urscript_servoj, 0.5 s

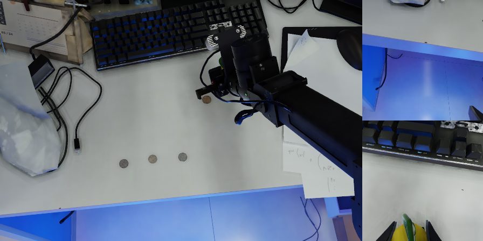R joints 13 123 86 -7 -1 1, 546 -165 45, 67 16 -73, 24 -97 0, 24. L joints -26 27 0 -7 -11 -22, 216 232 32, 80 -16 -58, -5 -98 21, 88. Camera 148 -1 736, 40 -7 -91, -16 -99 1
servoj([0.2319, 2.1547, 1.5011, -0.1178, -0.0216, 0.0102]) # right
rq_move(184) # right
servoj([-0.4454, 0.4714, -0.0003, -0.1178, -0.1962, -0.3799]) # left
rq_move(0) # left

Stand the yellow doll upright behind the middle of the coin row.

servoj([0.4421, 2.1281, 1.5118, -0.1539, -0.0156, 0.0091]) # right
rq_move(255) # right
